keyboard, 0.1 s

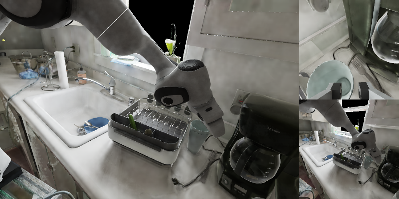R 266 311 488, 50 84 24, 25 13 -96, 21. Camera 496, 5 43 90, 99 -12 0

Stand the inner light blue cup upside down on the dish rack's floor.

> d3 f9 w1
